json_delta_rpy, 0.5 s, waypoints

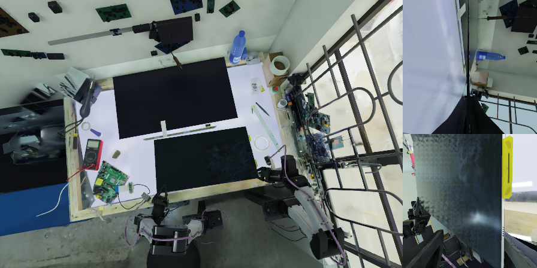R 196 -83 115, 21 78 -59, -22 -55 -81, 51. L 209 380 104, 91 -36 -22, 23 -2 97, 2. Camera 229 193 1252, 19 -4 -98, -17 -99 0

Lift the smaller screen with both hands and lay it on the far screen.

{"right": {"position": {"x": 10.2, "y": 3.7, "z": 18.8}, "rotation": {"roll": 2.3, "pitch": -4.0, "yaw": 0.9}, "grip": 0.56}, "left": {"position": {"x": 2.2, "y": 0.3, "z": 14.4}, "rotation": {"roll": -3.1, "pitch": -2.0, "yaw": 2.0}, "grip": 0.00}}
